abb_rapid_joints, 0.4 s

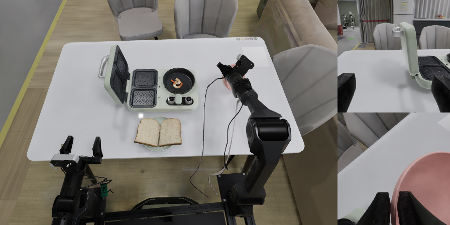R joints 1 106 -72 -16 -2 54, 542 -297 170, 88 -1 -48, -30 -79 -54, 6. L joints -1 -1 3 6 3 -5, 184 286 198, 100 -4 -1, -4 -100 -3, 83. Camera -109 -33 884, 51 1 -86, -1 -100 -2
T_ROB_R: MoveAbsJ [0.9,105.9,-72.2,-15.8,-2.2,54.0], vmax, fine, tool0;
T_ROB_R: g_MoveTo 6.1;
T_ROB_L: MoveAbsJ [-0.5,-1.4,3.2,6.0,2.9,-5.4], vmax, fine, tool0;
T_ROB_L: g_MoveTo 83.2;

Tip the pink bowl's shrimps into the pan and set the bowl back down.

T_ROB_R: MoveAbsJ [-3.8,109.3,-76.1,-13.7,5.8,37.2], vmax, fine, tool0;
T_ROB_R: g_MoveTo 0.0;
